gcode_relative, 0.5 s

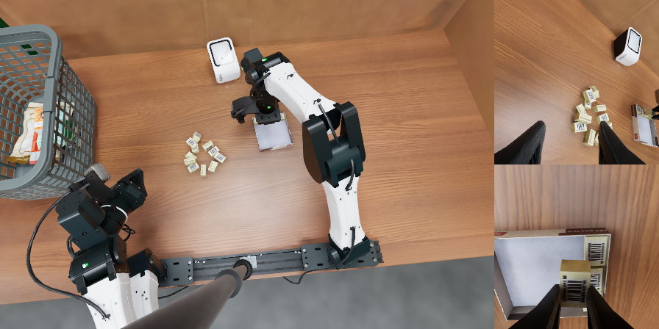R 417 -93 64, 4 -2 -100, 100 6 4, 19. L 228 258 177, 84 -14 -52, 22 -79 57, 40. Camera 20 -10 824, 32 -2 -95, -9 -100 -1

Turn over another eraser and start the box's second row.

T1 G91 G1 X0.9 Y-0.2 Z-0.2 A-0.2 B0.3 C0.1 S12.5
T2 G91 G1 X-1.6 Y4.9 Z2.8 A3.2 B-2.6 C0.4 S40.6
